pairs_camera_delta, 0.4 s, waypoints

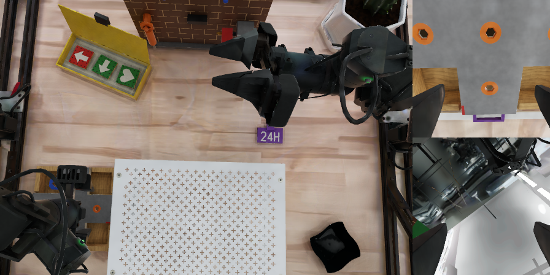R 18 -103 443, -99 -7 -11, 3 70 -72, 75. L -248 152 667, 13 14 98, 3 -99 14, 76. Camera 742, 0 -14 -99

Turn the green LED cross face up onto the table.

R: position x=+0 y=+0 z=+0 rotation rx=+0.1 ry=+0.0 rz=+0.0 grip=+1 | L: position x=+3 y=+3 z=+22 rotation rx=+0.0 ry=+0.0 rz=-0.2 grip=-3
